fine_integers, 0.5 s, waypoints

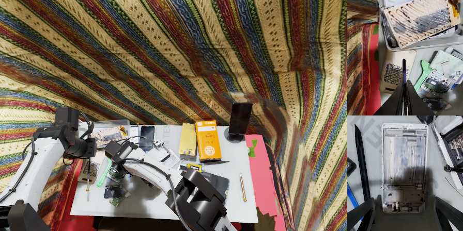R 303 36 34, 18 -26 -95, -77 -63 3, 81. L 362 263 98, 19 -1 -98, -1 -100 1, 5. Camera 64 -49 847, 50 -1 -87, -6 -100 -3
30268,3602,3366,26671,-12564,4210,8070,36171,26320,9837,31183,-107,2916,535

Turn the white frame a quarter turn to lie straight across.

30341,3483,2672,26544,-12673,4460,8112,36190,26317,9843,31182,-109,2925,0
